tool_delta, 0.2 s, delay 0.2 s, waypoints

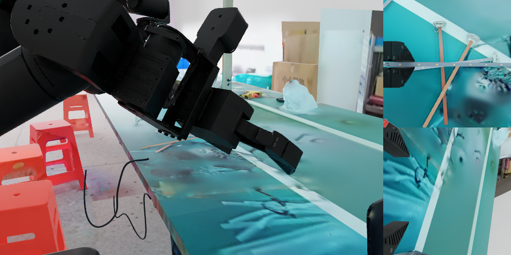R 114 186 499, 58 60 54, 67 1 -74, 108. L -84 223 1135, 20 98 6, -60 17 -78, 9. Camera 340, 0 26 97, 100 0 0

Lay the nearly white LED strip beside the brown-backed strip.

L372454548449518381491
